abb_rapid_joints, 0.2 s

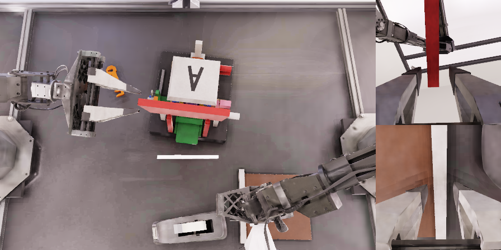R joints 20 13 27 -2 49 -66, -113 -123 33, 0 2 -100, 4 100 2, 25. L joints 28 -20 63 -132 53 -18, 55 100 242, -13 -99 -1, 96 -12 26, 26. Camera -161 14 798, 30 -2 -96, -1 -100 1
T_ROB_R: MoveAbsJ [19.8,13.3,27.1,-2.3,49.2,-66.3], vmax, fine, tool0;
T_ROB_R: g_MoveTo 25.2;
T_ROB_L: MoveAbsJ [28.4,-19.7,63.2,-132.5,52.5,-17.6], vmax, fine, tool0;
T_ROB_L: g_MoveTo 26.2;

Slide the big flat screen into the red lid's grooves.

T_ROB_R: MoveAbsJ [19.2,15.2,28.4,-2.5,47.3,-66.0], vmax, fine, tool0;
T_ROB_R: g_MoveTo 25.3;
T_ROB_L: MoveAbsJ [26.0,-16.2,61.4,-135.5,51.7,-15.0], vmax, fine, tool0;
T_ROB_L: g_MoveTo 26.6;
